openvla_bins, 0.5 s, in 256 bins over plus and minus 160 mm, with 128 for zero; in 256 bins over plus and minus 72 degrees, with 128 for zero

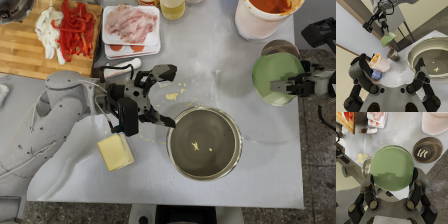R 263 -77 580, -51 -21 84, 84 -36 42, 96. L 22 -28 564, 100 3 -3, -1 86 51, 120. Camera 855, -7 -13 -99

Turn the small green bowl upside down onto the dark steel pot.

175 117 182 128 172 137 153 120 139 143 117 119 128 255
